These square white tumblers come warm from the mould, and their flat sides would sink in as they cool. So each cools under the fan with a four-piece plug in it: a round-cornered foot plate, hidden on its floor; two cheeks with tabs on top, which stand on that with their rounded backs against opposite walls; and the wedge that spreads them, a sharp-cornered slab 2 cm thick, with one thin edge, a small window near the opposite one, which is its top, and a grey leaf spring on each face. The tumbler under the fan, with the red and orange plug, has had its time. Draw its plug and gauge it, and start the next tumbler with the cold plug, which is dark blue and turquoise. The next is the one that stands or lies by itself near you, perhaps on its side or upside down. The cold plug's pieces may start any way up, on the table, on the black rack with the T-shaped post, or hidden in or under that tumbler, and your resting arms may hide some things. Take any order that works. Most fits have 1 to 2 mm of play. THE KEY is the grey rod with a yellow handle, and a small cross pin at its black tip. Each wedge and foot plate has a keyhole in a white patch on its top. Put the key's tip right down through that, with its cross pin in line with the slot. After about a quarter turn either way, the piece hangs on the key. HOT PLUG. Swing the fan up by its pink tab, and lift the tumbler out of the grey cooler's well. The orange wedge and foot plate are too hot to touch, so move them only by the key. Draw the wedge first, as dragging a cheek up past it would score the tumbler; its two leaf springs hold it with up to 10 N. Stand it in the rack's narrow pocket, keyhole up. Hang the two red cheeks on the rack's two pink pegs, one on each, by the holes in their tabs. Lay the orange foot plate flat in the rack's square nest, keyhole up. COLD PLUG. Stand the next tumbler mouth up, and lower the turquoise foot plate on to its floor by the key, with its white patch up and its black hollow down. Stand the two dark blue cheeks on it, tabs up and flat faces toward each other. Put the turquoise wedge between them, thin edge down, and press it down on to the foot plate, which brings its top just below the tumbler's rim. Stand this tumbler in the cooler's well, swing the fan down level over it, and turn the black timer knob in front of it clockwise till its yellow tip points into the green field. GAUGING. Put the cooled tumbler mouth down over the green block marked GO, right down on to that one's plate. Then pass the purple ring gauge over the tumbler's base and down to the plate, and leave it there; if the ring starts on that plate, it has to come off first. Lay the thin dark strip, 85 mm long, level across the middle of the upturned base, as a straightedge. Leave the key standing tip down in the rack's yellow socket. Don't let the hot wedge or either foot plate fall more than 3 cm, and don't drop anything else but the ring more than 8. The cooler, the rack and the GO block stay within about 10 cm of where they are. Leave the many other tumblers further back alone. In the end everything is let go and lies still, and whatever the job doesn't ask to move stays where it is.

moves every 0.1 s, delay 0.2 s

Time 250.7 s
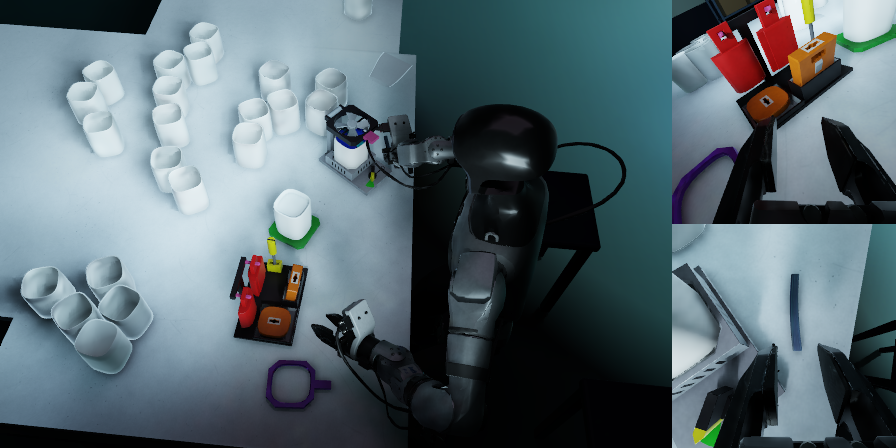C556 R546767479488576564598500519031e598728448 L502761362421528555561529574037e555717307

L514512450513460480500
L515514453509464482500
L516517456507468484500
L512513472503480489500
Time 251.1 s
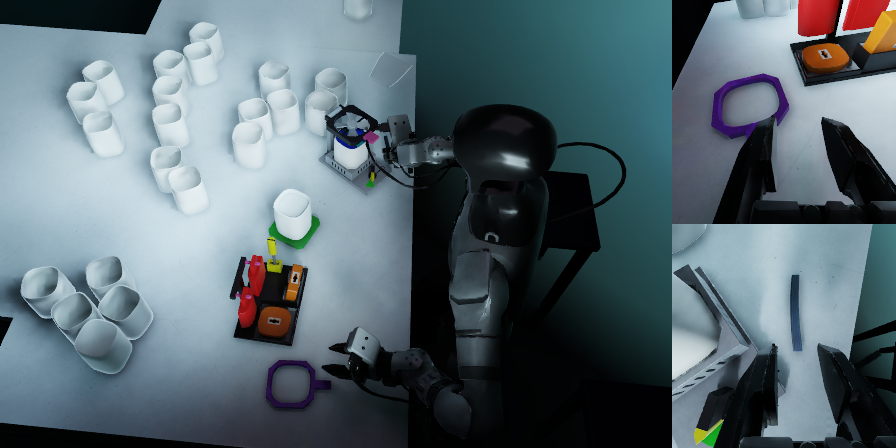C556 R546767479488576564598500519031e598728448 L506766342411543516519504598037e562715305

L509507487502491494500
L507503497501498497500
L507502499
L507503499
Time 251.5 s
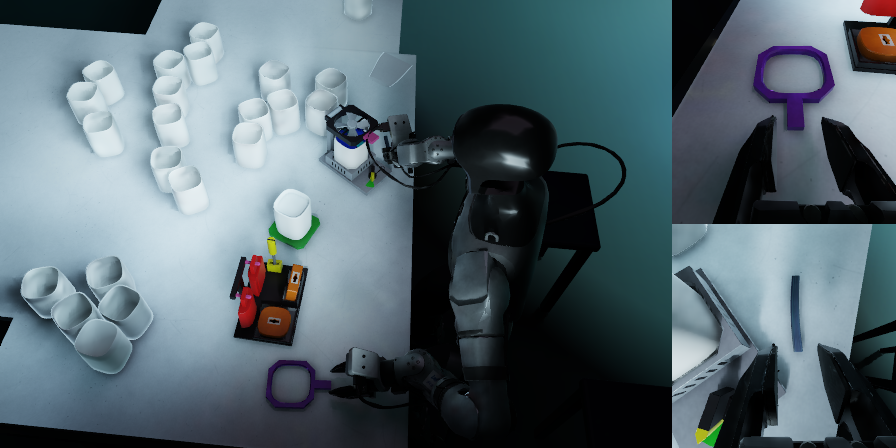C556 R546767479487576564598501519031e598728448 L507768336413549502503500600037e564715305

L507503499
L505502500
L503501500
L502501500
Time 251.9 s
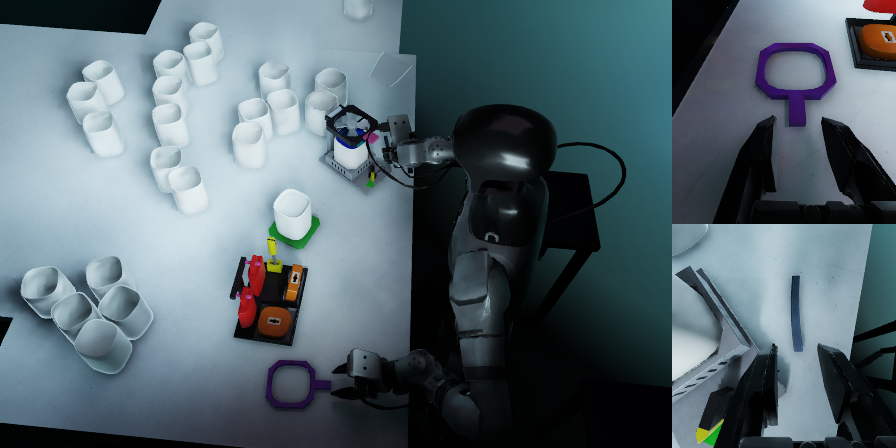C556 R546767479487576564598501519031e598728448 L508769335413550502502500600037e564715305

hold
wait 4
R500502503503495501495 L495503500
R500504505506490502495 L490505501
R500504507509486502500 L487508500
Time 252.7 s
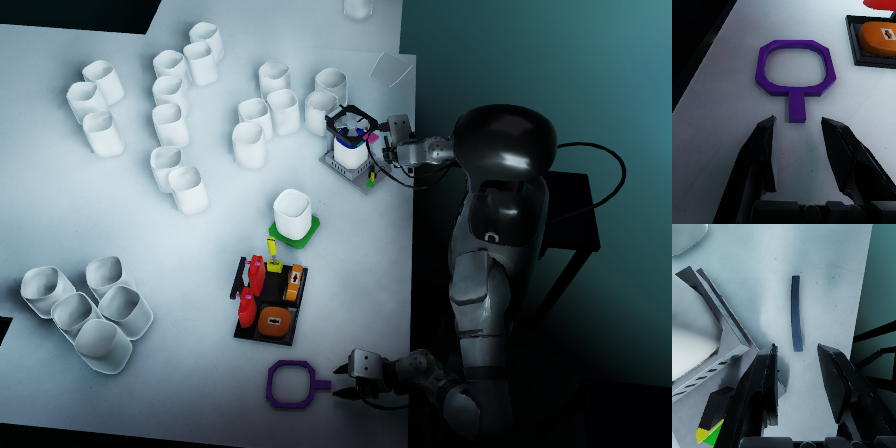C556 R546767479487576564598501519030e599728448 L509769335414551502502500600037e564715305

R499504508511485503500 L488509499
R498506509510487503500 L489509499
R497509510508489503500 L490508499
R497510511505494502500 L494505499
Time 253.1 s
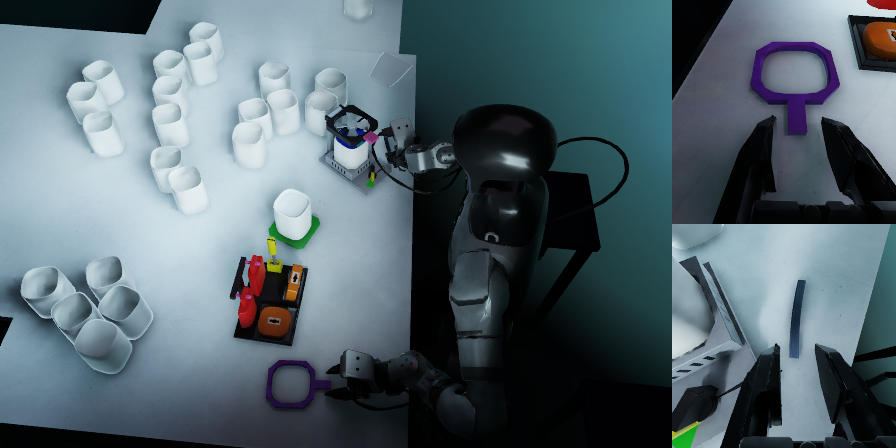C556 R546769481473568568593501536027e603727448 L504771336414550502503500600037e563717306

R498510509503497500500 L497503499
R500507506
R500503503
R500501502500500500474 L498500500500499500470
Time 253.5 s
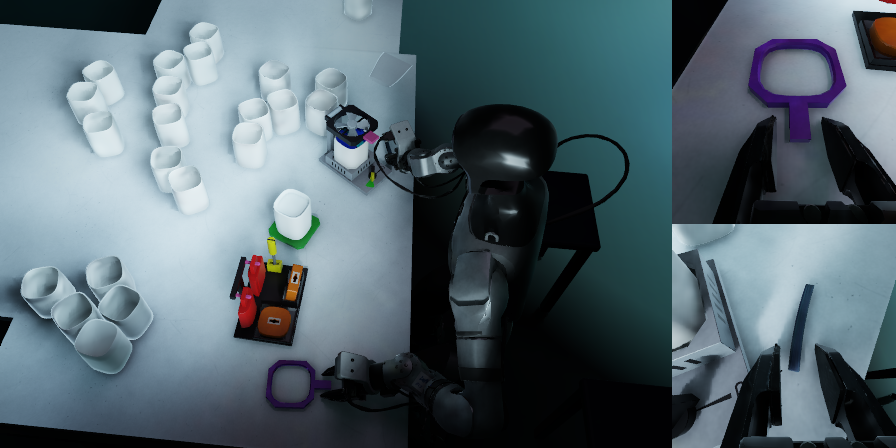C556 R545772484469565569591500541027e604727447 L503773335414551502503500600037e562718306

R500501501500500500474 L498500500500499500470
R501501501500501500487 L499500500500499500483
R501501501500501500492 L499499500500500501492
R501501501500500500492 L500500500500500501492
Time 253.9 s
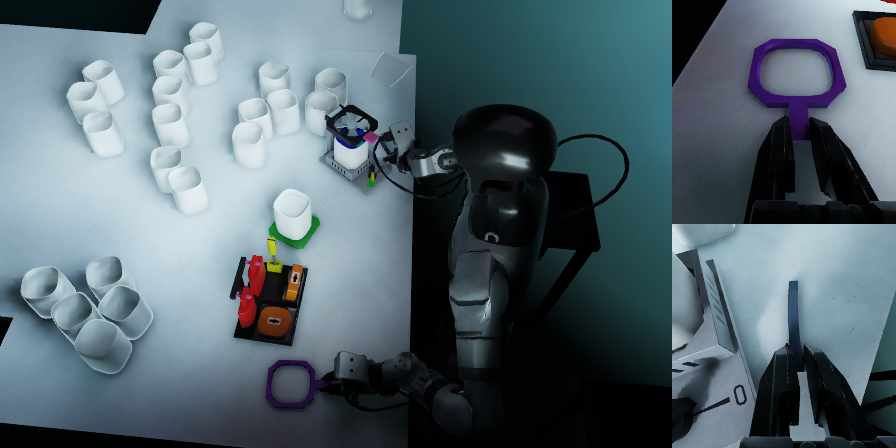C556 R545773484468564570591500541009e604727447 L503773336414551502502500600016e562718306

R501501500500500500492 L500499500500500500492
L500500499
hold
hold
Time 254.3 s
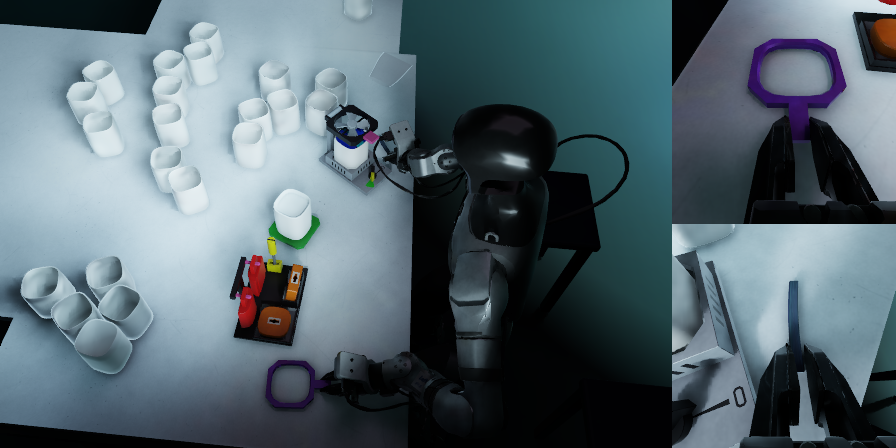C556 R545773484468564570591501541009e604727447 L503773336414551502502500600016e562718306

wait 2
R502498500 L499492500
R503495500 L500484500
R503490500 L493468508504500505490
R503485501 L485457516509500510490
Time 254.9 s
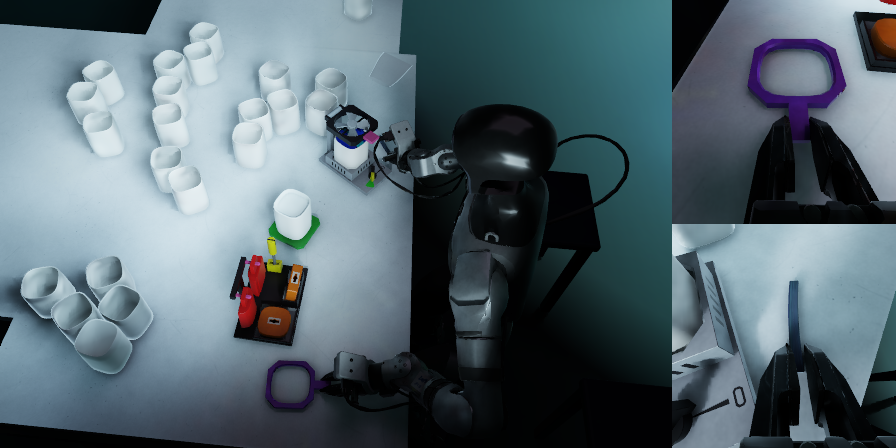C556 R545773484468564570591500541009e605727447 L503771335414552502502501600016e562717306

R508477491503496502492 L482446533515501520490
R515473480506493503492 L485442544518502528490
R513468462512483508492 L491447560516507534490
R506463451517474512492 L497455567512512536490
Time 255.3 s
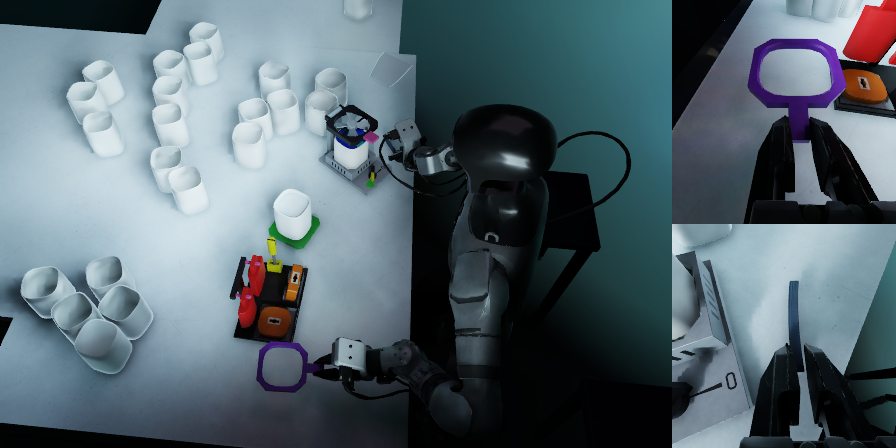C556 R550769482468565569590498543009e609724447 L499758342408539507503490599016e560716306

R492468440515466516492 L501469574501519529490
R479472434511463517492 L503478577492524523490
R461479440506462517492 L504485578485523512490
R450484445504463515492 L504489576482520505490
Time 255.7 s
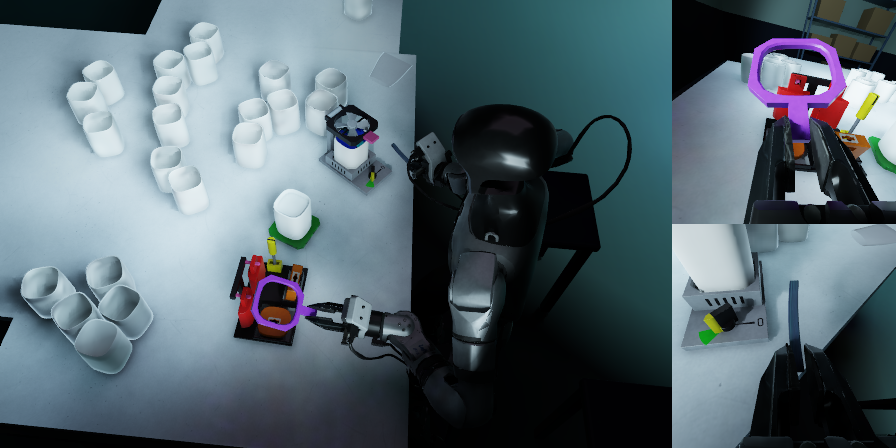C556 R554761466443550565574497567009e621719442 L496743364403500523522482596016e560730314

R442492455502463506492 L504490570482512497490
R441498461502463499492 L504491565482506492490
R449506472500471494492 L503497558484503485490
R458511481498481493492 L502500554485503481490
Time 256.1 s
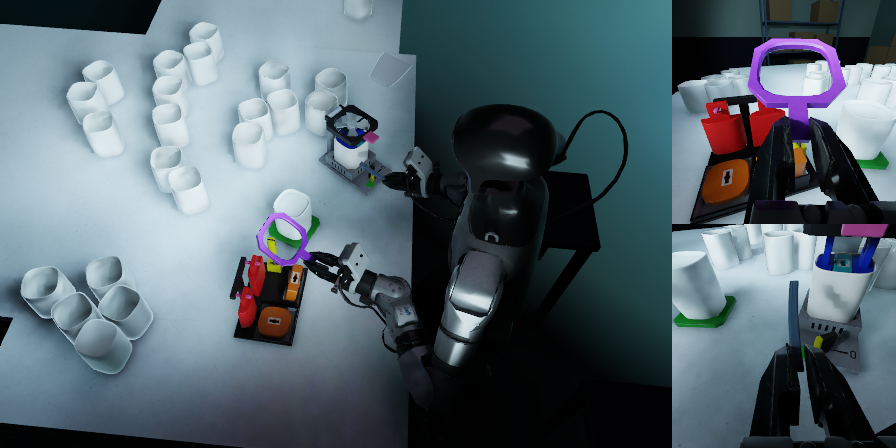C556 R531754447411534530532500595009e615721445 L495737393409502542542503591016e548736328

R477510491497491494492 L501506547488503478490
R492507495498496496492 L499507542490502477490
R500504498 L501512535492502478490
L503513532494502480490
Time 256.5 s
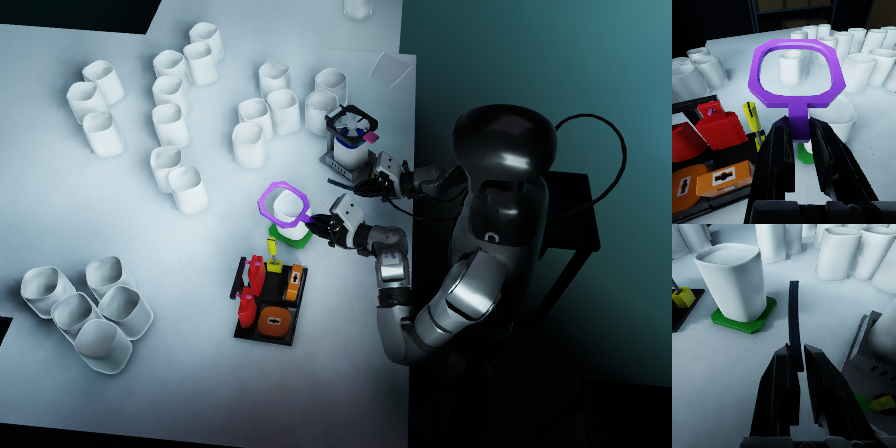C556 R521756443410540515516499599009e605723450 L495737409414526543546505589016e540739346

L507514524496502485490
R499497498 L511511521497502489490
R499497499 L509509513499502495490
R499498499 L505506510
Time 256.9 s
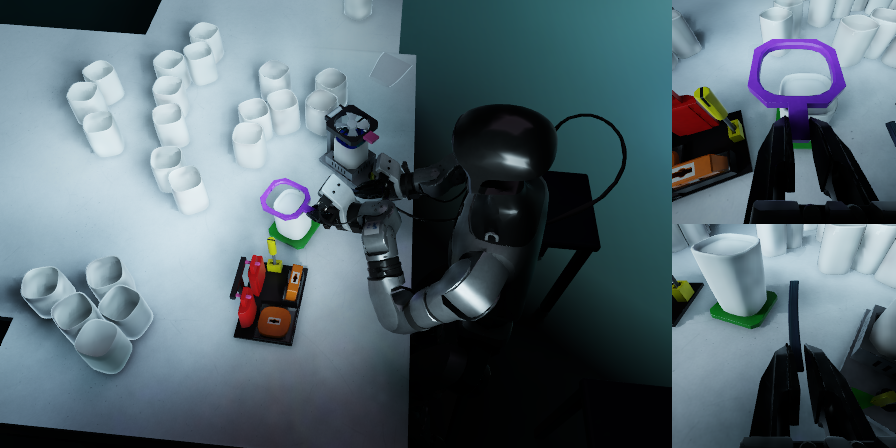C556 R521758443410541515516499599009e605723450 L496743418422548540547501588016e538737359

R499498499 L502501507
R499498500 L502497507501502502490
L503494507502502502490
L503493506502502502490
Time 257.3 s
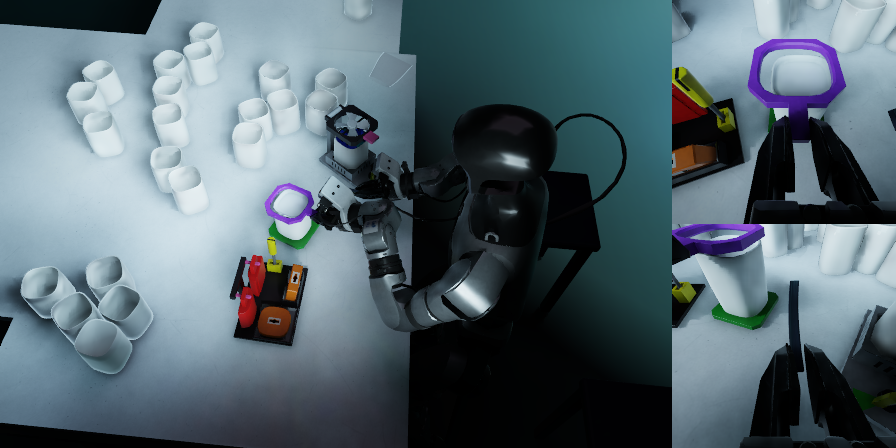C556 R521757442410541514515500599009e605723450 L497747419425553540547501588016e539738360

L503492506502502502490
L502492507502502502490
L502493506
L501495504
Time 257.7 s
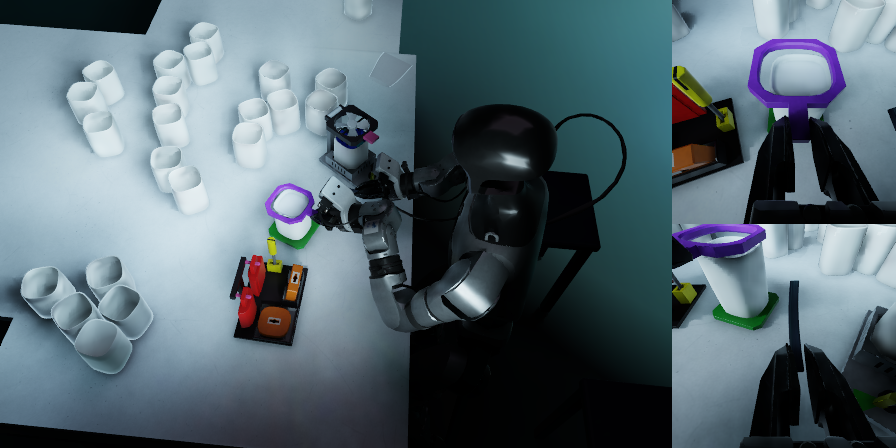C556 R521757442410541514515500599009e605723450 L498747420425552540547500588016e539738360

L501497503
L500498502
hold
hold
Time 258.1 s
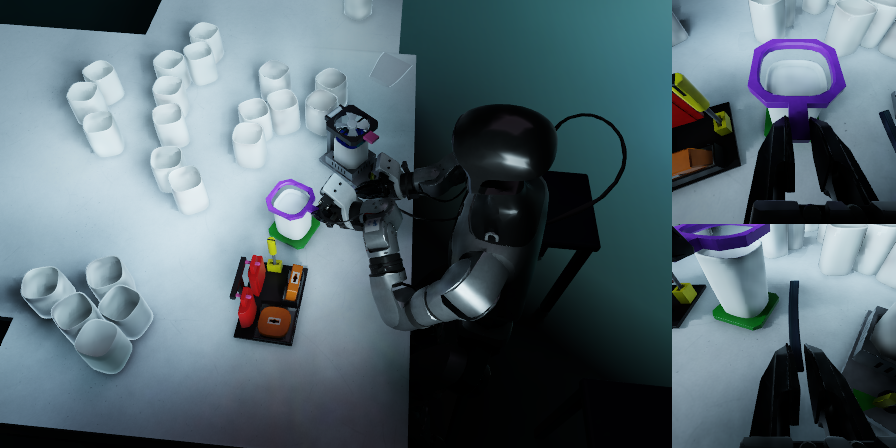C556 R521757442410541514515500599009e605723450 L498745421425551542548500588016e539738360

hold
L501503499
L502505498500502499490
L502509498
L501511498
L501513499
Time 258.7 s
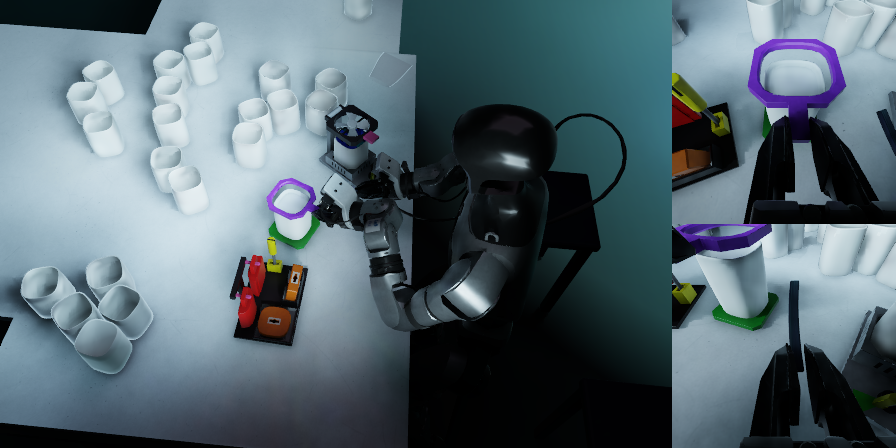C556 R521757443410541514515500599009e605723450 L498746421425551543549500587016e539738360

L499515498
L499519498
L500522498
L501527498
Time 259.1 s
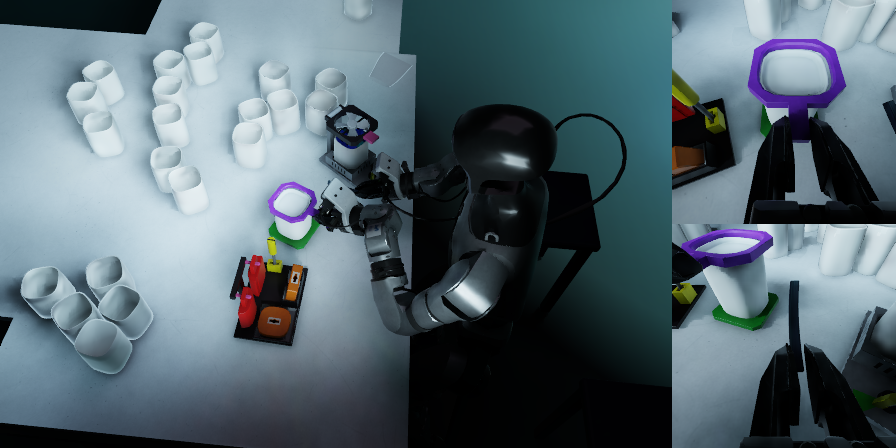C556 R521757443410541514515500599009e605723450 L498750421426551544550499587016e540739358

L500528499
L500529499
L500529499
L500528498
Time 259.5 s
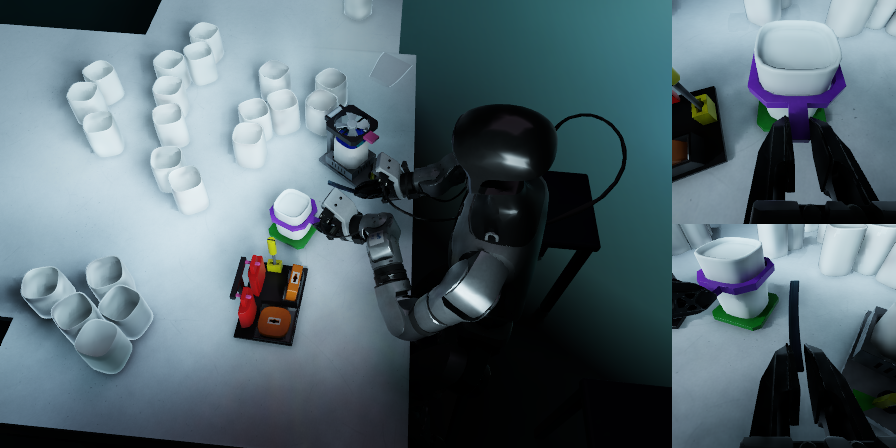C556 R521757443410541514515500599009e605723450 L499758421426551543550499587016e542740356

L499526499
L500522499
L500518499
L501511499
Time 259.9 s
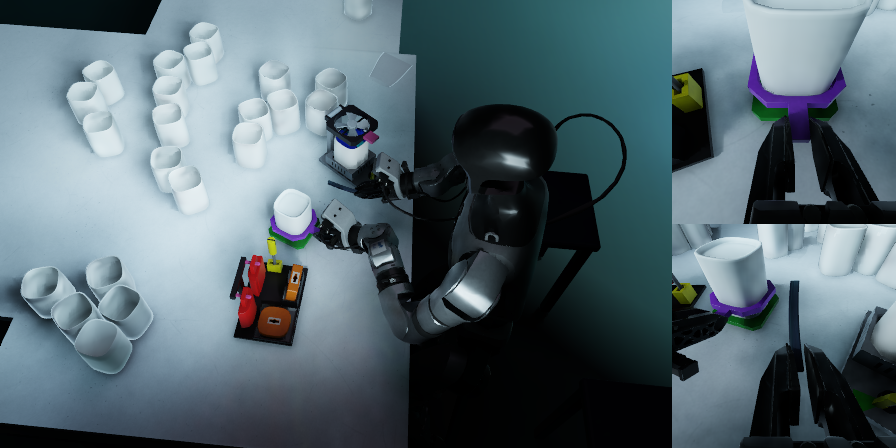C556 R521757443410541514515500599009e605723450 L498767421426551543550499587016e544741355

L501506499
L502503499
L502503499
L502503499
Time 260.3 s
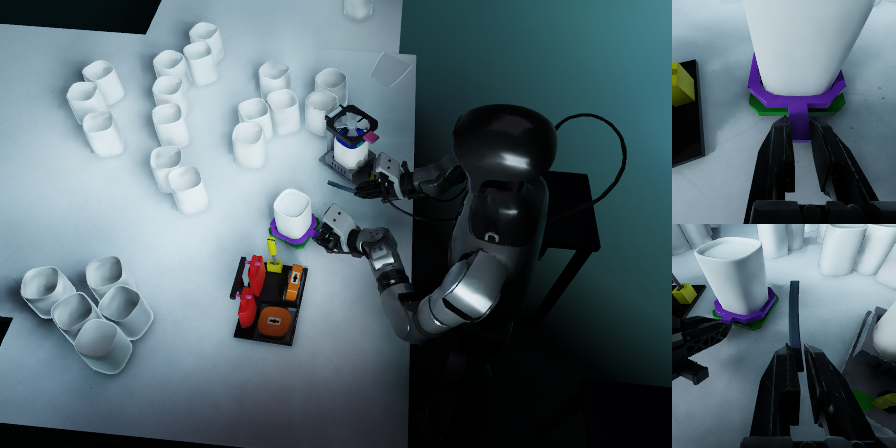C556 R521757443410541514515500599009e605723450 L498770421425551543550499587016e544741356

L502502499
L501502500
hold
hold
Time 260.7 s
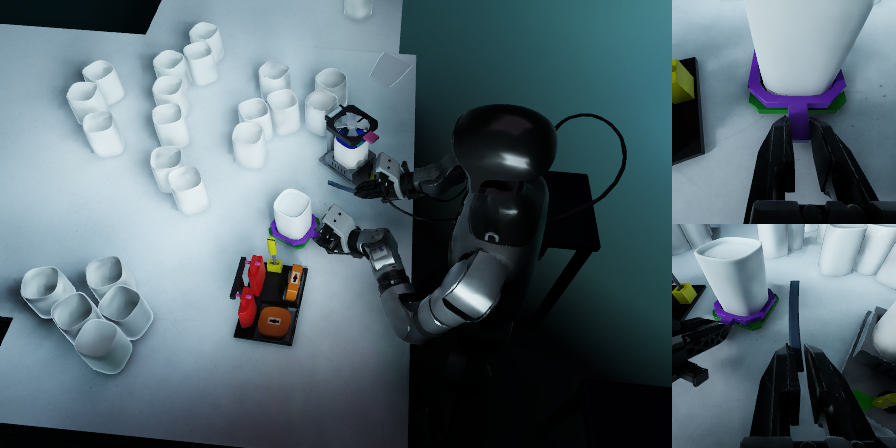C556 R521757443410541514515500599009e605723450 L498770420426551543550499587016e544742356

hold
hold
L501501499500500500514
L501500500500500500512
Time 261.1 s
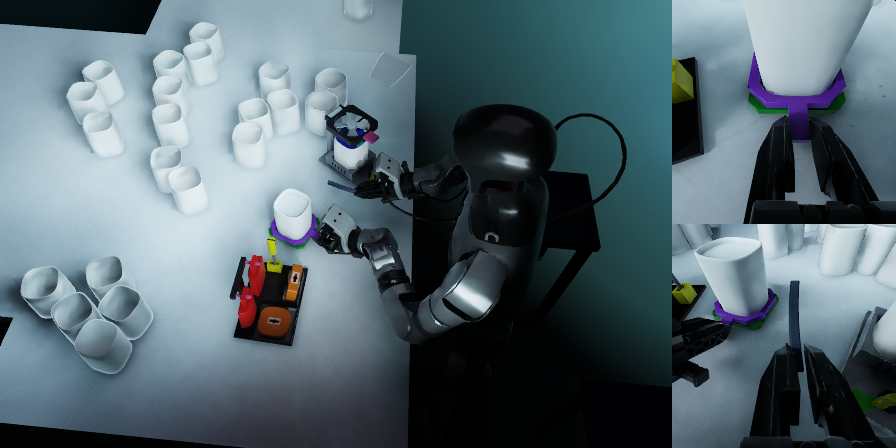C556 R521757443410541514515500599009e605723450 L498770421425551543549499587016e545742356

L500500500500500500509
hold
hold
hold
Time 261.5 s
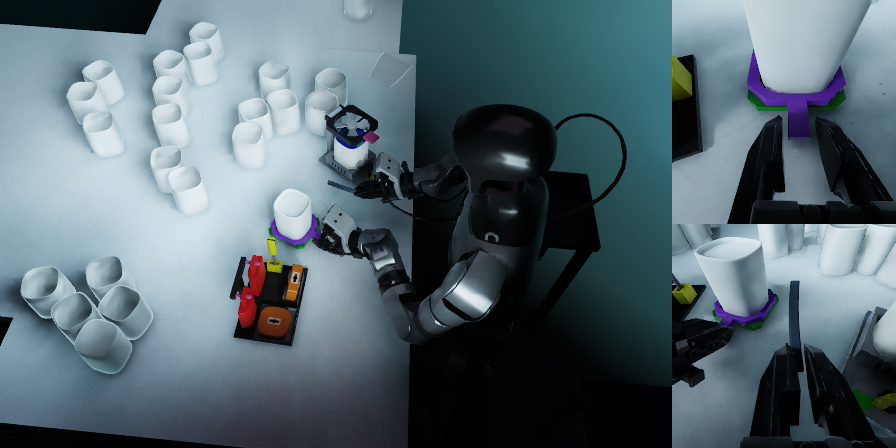C556 R521757443410541514515500599009e605723450 L499771420426551543550499587027e545742355

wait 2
L503494498
L507490495
L513483492
L517481489
L518475481501505502500
L518471472503509504500
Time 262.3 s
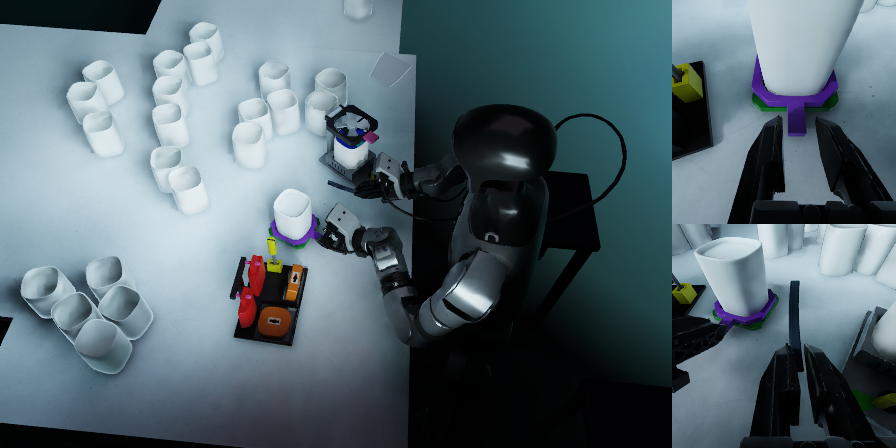C556 R521757443410541514515500599009e605723450 L501767419425551543550499587027e545742352

R492489495499502498492 L512468456508520509500
R483478490498504495492 L509465448513530512500
R472467482497506491492 L504465449514530513500
R467465477496508487492 L505459461516527512500
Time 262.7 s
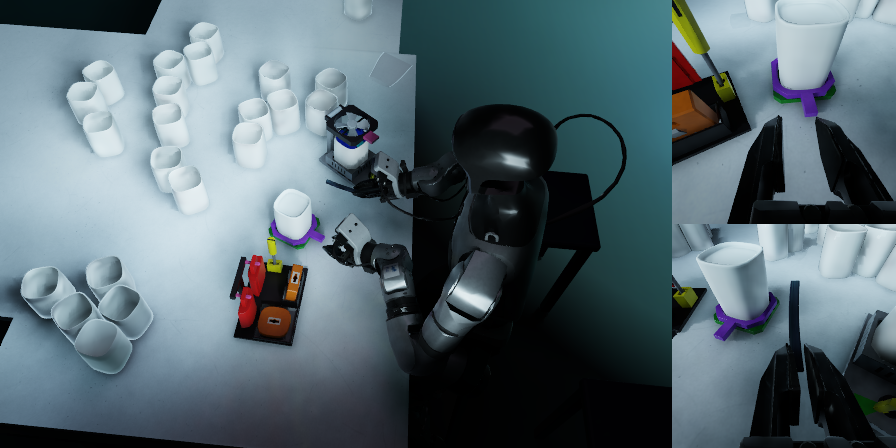C556 R517753441410541515517500599009e599724451 L505759402431543559566502575027e546737333

R463468472496509484492 L502468482512516508500
R463474472496510481492 L497480492507507506500
R464495476496510481492 L497491501503501503500
R466512479496510481492 L497498497
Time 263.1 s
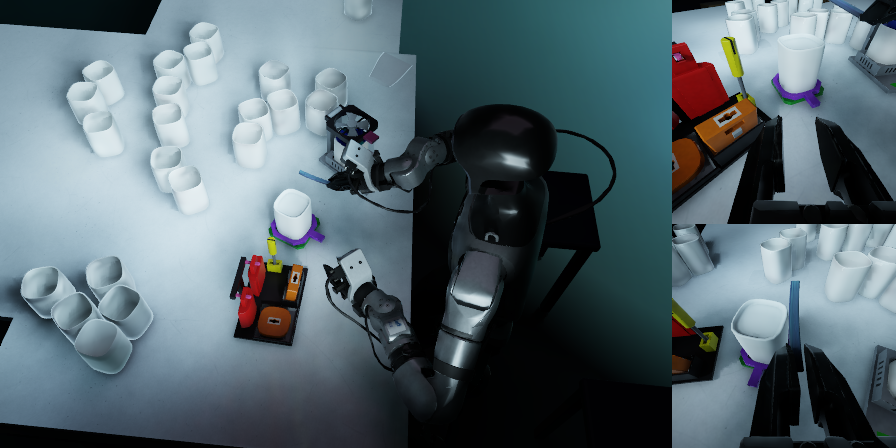C556 R504738433416549521526503597009e579725450 L507750393444529578581500558027e548725313

R476525487498508486492 L497500496
R484525493500506491492 L497500497
R493521500501503496492 L498501497
R495515500 L499501497
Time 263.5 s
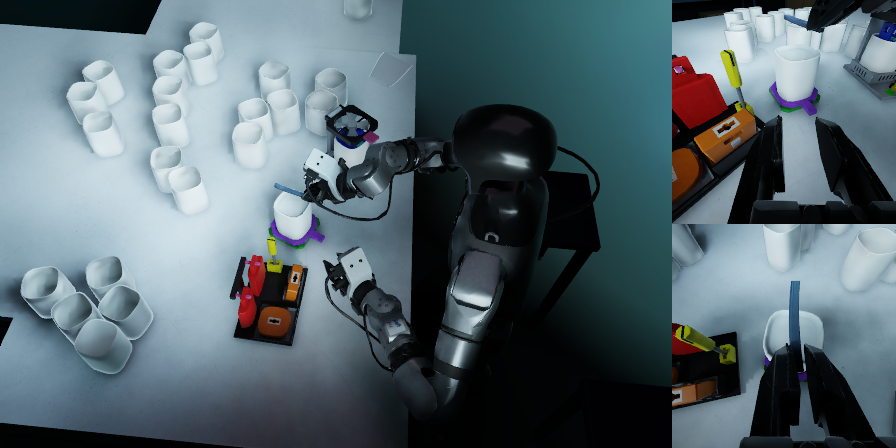C556 R493742426430566527537502593009e559723441 L506748393444526579582500558027e548725313

R497507500 L499501498
R498503499
R498500498
R498500498
